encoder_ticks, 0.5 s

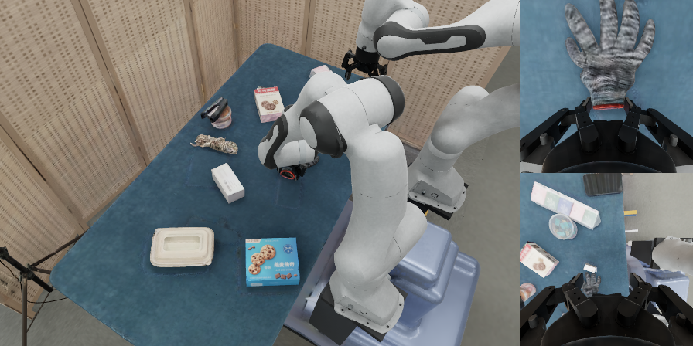R joints 1 -40 0 -154 -1 113 45, 327 -248 304, -2 -1 -100, -100 -2 2, 85. L joints -14 21 -13 -143 15 162 -3, 406 24 16, 0 0 -100, -99 -14 0, 59. Camera -11 731 1176, 35 -45 -82, -79 -62 0
2058,1591,2044,295,2038,3331,2560,85,1891,2284,1903,425,2221,3892,2012,59

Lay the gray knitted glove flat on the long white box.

2058,1591,2044,295,2038,3331,2560,85,1937,2151,1839,405,2122,3785,2088,19
